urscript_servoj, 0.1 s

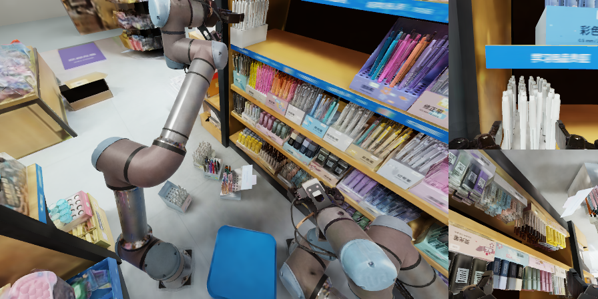R joints 127 -164 136 -113 -128 24, 150 -230 423, 86 -12 -50, 11 99 -5, 88. L joints 62 -67 39 -140 -118 187, 680 -46 800, 54 -82 -19, -84 -55 -1, 66. Camera -129 68 966, 65 -4 -76, -9 -100 -3
servoj([2.2182, -2.8588, 2.3740, -1.9681, -2.2322, 0.4274]) # right
rq_move(0) # right
servoj([1.0779, -1.1632, 0.6749, -2.4479, -2.0641, 3.2621]) # left
rq_move(63) # left

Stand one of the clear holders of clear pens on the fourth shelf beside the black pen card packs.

rq_move(137) # left
